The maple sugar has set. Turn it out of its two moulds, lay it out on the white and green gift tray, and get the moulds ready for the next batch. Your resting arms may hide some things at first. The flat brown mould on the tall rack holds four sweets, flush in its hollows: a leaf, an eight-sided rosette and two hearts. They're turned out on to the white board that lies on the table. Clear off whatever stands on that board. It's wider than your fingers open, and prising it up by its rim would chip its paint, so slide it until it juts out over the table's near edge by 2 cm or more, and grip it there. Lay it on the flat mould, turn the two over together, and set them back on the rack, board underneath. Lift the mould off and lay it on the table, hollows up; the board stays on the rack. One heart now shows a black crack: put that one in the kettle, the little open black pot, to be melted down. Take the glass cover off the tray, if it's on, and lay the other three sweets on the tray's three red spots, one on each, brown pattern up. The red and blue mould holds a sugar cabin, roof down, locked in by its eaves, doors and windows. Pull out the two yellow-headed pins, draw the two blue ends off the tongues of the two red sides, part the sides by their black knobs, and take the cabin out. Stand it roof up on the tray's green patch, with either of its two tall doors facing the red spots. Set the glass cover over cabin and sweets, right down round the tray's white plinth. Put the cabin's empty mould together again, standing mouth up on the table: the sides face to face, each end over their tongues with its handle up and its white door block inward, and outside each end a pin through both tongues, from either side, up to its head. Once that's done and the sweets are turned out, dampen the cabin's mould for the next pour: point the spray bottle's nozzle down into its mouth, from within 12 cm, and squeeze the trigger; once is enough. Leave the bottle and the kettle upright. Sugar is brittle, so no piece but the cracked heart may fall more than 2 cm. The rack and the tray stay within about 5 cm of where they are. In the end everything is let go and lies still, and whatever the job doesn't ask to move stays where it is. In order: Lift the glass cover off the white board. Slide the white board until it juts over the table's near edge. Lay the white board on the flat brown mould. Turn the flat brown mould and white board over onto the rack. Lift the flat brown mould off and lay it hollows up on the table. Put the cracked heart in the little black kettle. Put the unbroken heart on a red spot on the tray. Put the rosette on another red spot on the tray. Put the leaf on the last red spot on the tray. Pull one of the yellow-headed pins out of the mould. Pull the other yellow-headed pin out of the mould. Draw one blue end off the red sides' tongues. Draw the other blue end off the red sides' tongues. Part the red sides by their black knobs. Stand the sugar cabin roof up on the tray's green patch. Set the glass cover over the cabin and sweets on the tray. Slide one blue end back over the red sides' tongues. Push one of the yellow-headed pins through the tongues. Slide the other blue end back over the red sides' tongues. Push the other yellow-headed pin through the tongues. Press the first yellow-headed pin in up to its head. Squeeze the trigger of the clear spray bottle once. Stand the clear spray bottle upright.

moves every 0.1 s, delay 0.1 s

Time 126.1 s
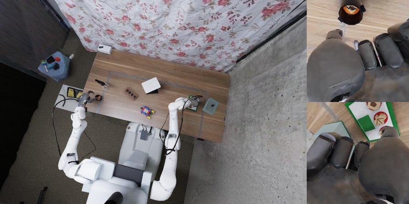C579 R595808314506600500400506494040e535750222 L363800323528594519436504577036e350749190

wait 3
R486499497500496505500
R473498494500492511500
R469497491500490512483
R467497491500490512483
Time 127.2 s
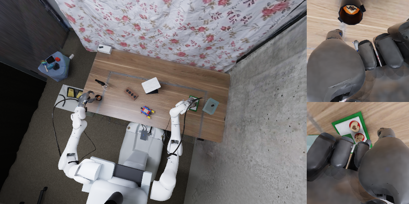C579 R575806309481598498405481476025e541757211 L363800323528594519436504577037e350749190

R472501492503492509500
R483500493499496506500
R481499492497496505500
R480497490498494503500e537480495
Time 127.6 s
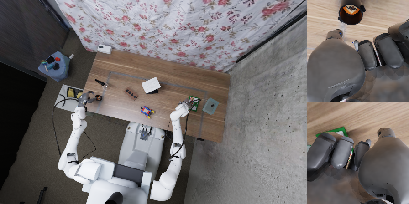C579 R564807307467594497411468468025e547758206 L363800323528594519436504577037e350749190

R466500490499491507500
R463500490500492509500
R465500490500493509500
R480500494500496505500
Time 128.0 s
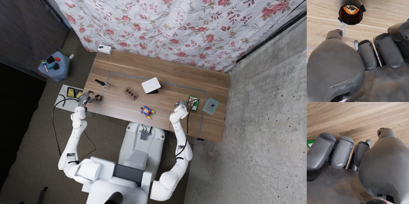C579 R551806304458590492419459459025e556754203 L363800323528594519436504577037e350749190

R479500493499495506500
R471500491499494508500e507498494
R466501490500493508500
R479501494500496504500
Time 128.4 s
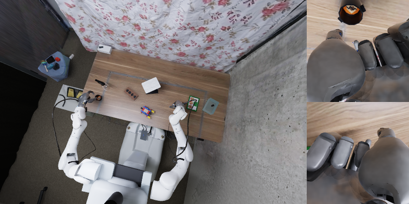C579 R540806301449585488427450454025e557754201 L363800323528594519436504577037e350749190

R477501493500495506500
R470500492500494508500e505499495
R464501490500493509500e505499495
R480501493500496505500
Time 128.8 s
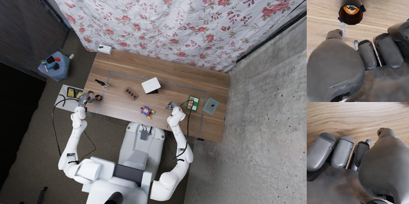C579 R529806298442580484436443448025e557755199 L363800323528594519436504577037e350749190

R479502493500496505500
R473503492499495507500e501501497
R468502492499494507500e501500498
R479502494500495504500
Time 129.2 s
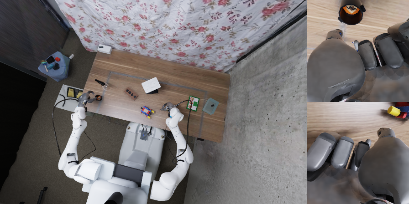C579 R518806295436574480445437444025e557756198 L363800323528594519436504577037e350749190

R484505495500497503500
R486508494
R487508495e502500498
R489507496500499501500e504498499
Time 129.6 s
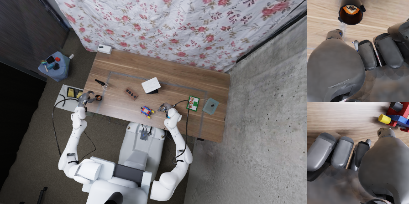C579 R512808294434572478450435443025e556757197 L363800323528594519436504577037e350749190

R493506496
R495505497
R493506496
R492506496500499501500
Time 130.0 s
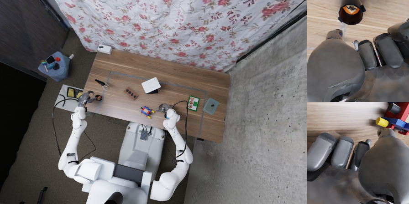C579 R509810293434571477450435442025e557757197 L363800323528594519436504577037e350749190

R493506496
R496503497e502498500
R498501499e504497501
hold
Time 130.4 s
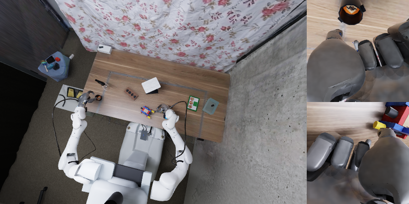C579 R507811292433570477452435441025e556758196 L363800323528594519436504577037e350749190

hold
R500501498
hold
hold
hold
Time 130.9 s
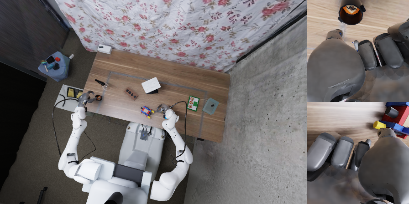C579 R507811292433571477452435441025e556757196 L363800323528594519436504577037e350749190

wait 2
R493507498
R487514495
R481520492
R480521492499499501500
R485516494
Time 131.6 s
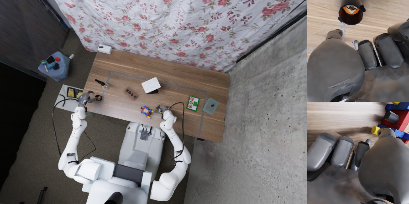C579 R502816290433571477451435441025e554760195 L363800323528594519436504577037e350749190

R490511496
R496505498
R497502499
R499500500500499500475
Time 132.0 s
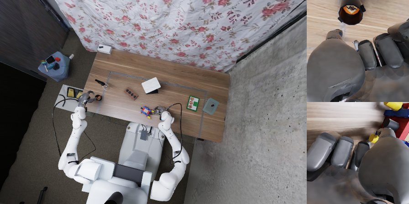C579 R499820289433570476452435441025e551762194 L363800323528594519436504577037e350749190

R499500500500499500475
R499500500500500500491
R500500500500500500491
R500500500500500500491
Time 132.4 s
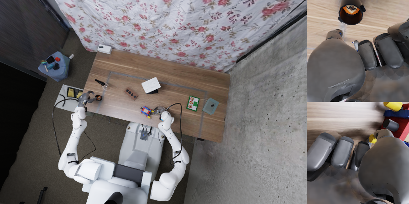C579 R499820289433570476452435441013e551762194 L363800323528594519436504577037e350749190

R503500498
R508500495
R514500491
R517500489
R522500487
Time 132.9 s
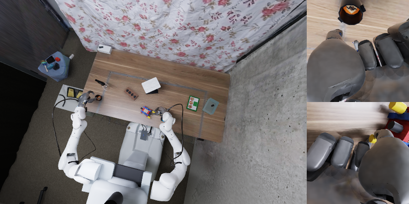C579 R502820286433570476452435441013e554761191 L363800323528594519436504577037e350749190

R524499485
R517499490e505501486
R514500492e503501488
R514499492
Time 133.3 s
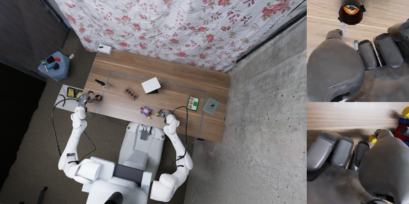C579 R510820282433570476452435441013e557761185 L363800323528594519436504577037e350749190

R516500491
R512499494
R508498495
R507496496
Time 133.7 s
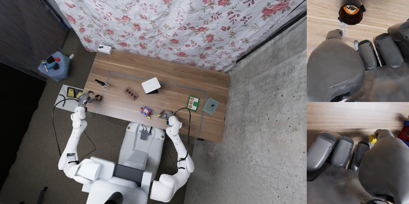C579 R514820279433570476452435441013e559760181 L363800323528594519436504577037e350749190

R507495496
R507495497
R507496497
R507496497
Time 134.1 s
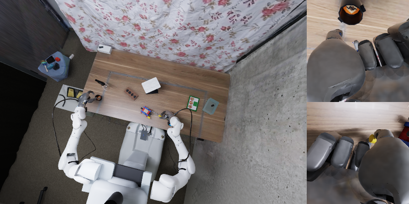C579 R517819277433570476452435441013e561760179 L363800323528594519436504577037e350749190

R505497497
R503498499
Re504496500
Re504496501
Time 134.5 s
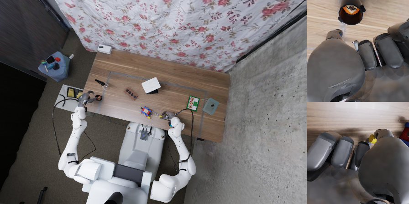C579 R518818277433570476453434441013e562759178 L363800323528594519436504577037e350749190

hold
hold
hold
hold
